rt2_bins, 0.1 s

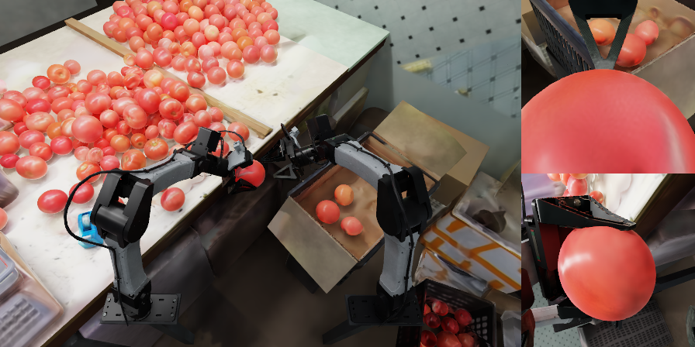R 378 -22 168, -8 91 -42, 2 -42 -91, 98. L 370 42 129, 7 -85 -51, -100 -9 2, 87. Camera -165 27 923, 57 -2 -82, 0 -100 2

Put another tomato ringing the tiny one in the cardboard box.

0 126 137 125 129 128 129 0 128 128 128 128 128 128 33
